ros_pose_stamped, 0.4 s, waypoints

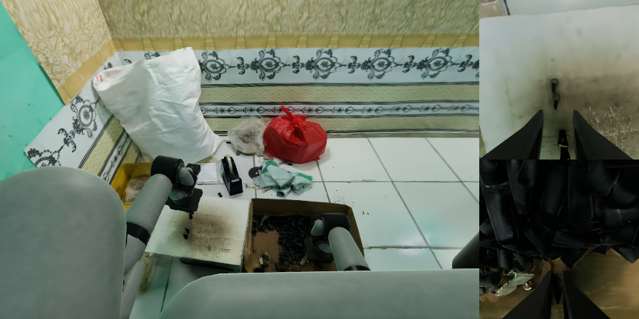R 381 -193 12, 5 -1 -100, -6 -100 0, 9. L 486 223 176, 22 -3 -98, -24 -97 -2, 26. Base. Camera 62 60 818, 70 0 -71, -1 -100 -1
right_pose: {position: {x: 0.3812, y: -0.1929, z: 0.0119}, orientation: {x: 0.999, y: -0.032, z: 0.026, w: 0.003}}
right_gripper: {position: 0.0092}
left_pose: {position: {x: 0.4856, y: 0.2225, z: 0.1764}, orientation: {x: 0.987, y: -0.120, z: 0.111, w: 0.002}}
left_gripper: {position: 0.0261}
base: {forward: 0.0000, left: 0.0000, turn_left: 0.000}

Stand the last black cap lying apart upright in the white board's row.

right_pose: {position: {x: 0.3903, y: -0.1930, z: 0.0236}, orientation: {x: 0.999, y: -0.033, z: 0.040, w: 0.001}}
right_gripper: {position: 0.0074}
left_pose: {position: {x: 0.4854, y: 0.2224, z: 0.1762}, orientation: {x: 0.987, y: -0.121, z: 0.109, w: 0.004}}
left_gripper: {position: 0.0275}
base: {forward: 0.0007, left: 0.0000, turn_left: -0.001}
